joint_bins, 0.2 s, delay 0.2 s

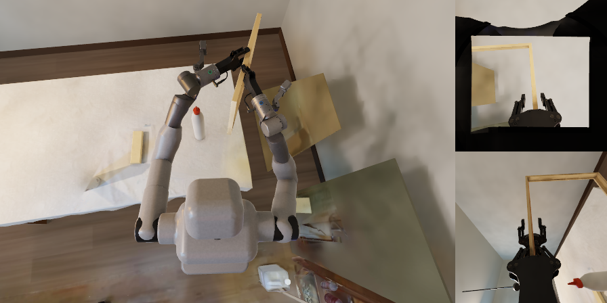R joints 46 19 -15 -114 124 -10 -60, 577 -96 456, 92 40 -1, -1 0 -100, 12. L joints -69 -1 23 -64 -138 23 42, 645 -108 452, 56 -83 0, 1 0 100, 44. Camera -3 9 1218, 31 -6 -95, -1 -100 6

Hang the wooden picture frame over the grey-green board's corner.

122 133 134 123 129 129 129 0 137 137 123 108 121 126 139 159
